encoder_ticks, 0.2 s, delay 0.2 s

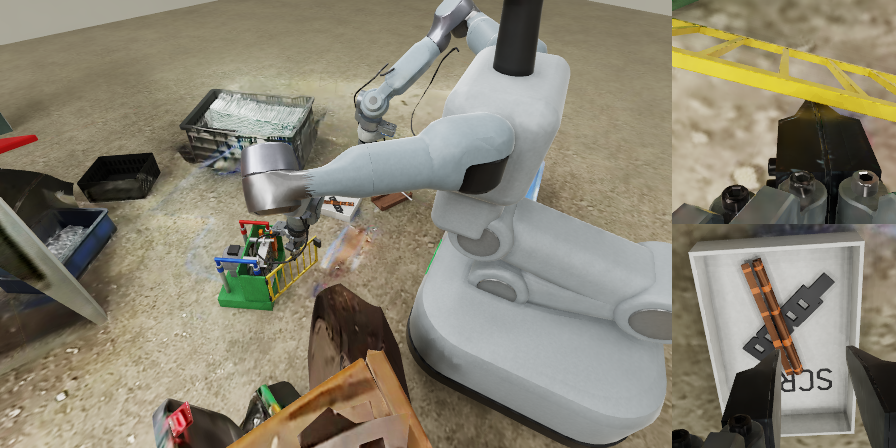R joints 31 37 -102 103 -46 26 -39, 432 -264 239, 17 2 -99, -11 99 0, 28. L joints -25 -52 103 -96 -147 9 -42, 439 190 181, 17 1 -99, 6 -100 0, 0. Camera -36 773 1090, 34 -62 -71, -88 -48 0
2404,2473,891,3215,1530,2340,1608,28,1767,1454,3218,953,378,2150,1567,0

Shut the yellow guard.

2404,2473,891,3215,1530,2340,1608,28,1776,1436,3195,999,371,2180,1570,0
